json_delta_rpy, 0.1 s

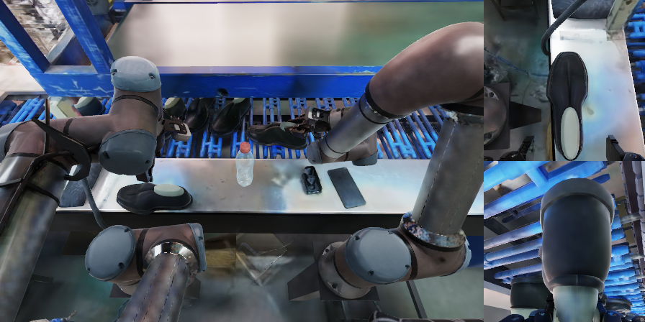R 511 -180 96, 37 74 -56, -89 45 0, 38. L 223 253 240, 2 23 -97, 100 -8 0, 74. Camera -117 -3 774, 56 1 -83, 1 -100 -1

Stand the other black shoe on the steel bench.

{"right": {"position": {"x": -4.9, "y": 0.4, "z": 1.2}, "rotation": {"roll": -0.3, "pitch": 0.2, "yaw": -1.4}, "grip": 0.00}, "left": {"position": {"x": -0.5, "y": 2.3, "z": 5.7}, "rotation": {"roll": 0.2, "pitch": 0.0, "yaw": -0.1}, "grip": 0.84}}
